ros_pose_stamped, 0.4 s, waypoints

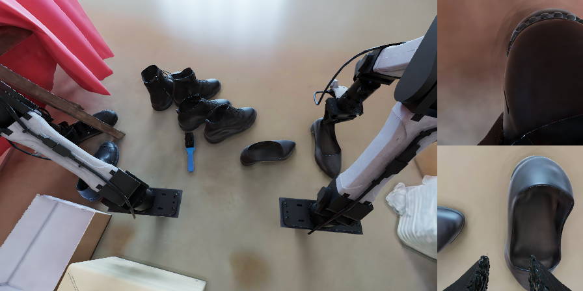R 337 -349 141, 0 7 -100, 10 -99 -7, 33. L 236 663 55, 23 21 -95, 72 62 31, 3. Camera -78 -1 719, 44 8 -89, 9 -100 -4
right_pose: {position: {x: 0.3374, y: -0.3495, z: 0.1405}, orientation: {x: -0.998, y: -0.048, z: -0.004, w: 0.036}}
right_gripper: {position: 0.0327}
left_pose: {position: {x: 0.2364, y: 0.6626, z: 0.0545}, orientation: {x: 0.410, y: 0.899, z: 0.143, w: 0.063}}
left_gripper: {position: 0.0034}

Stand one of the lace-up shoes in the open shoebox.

right_pose: {position: {x: 0.3385, y: -0.3485, z: 0.1384}, orientation: {x: -0.998, y: -0.049, z: -0.004, w: 0.037}}
right_gripper: {position: 0.0335}
left_pose: {position: {x: 0.2326, y: 0.6684, z: 0.0704}, orientation: {x: 0.408, y: 0.898, z: 0.148, w: 0.072}}
left_gripper: {position: 0.0000}
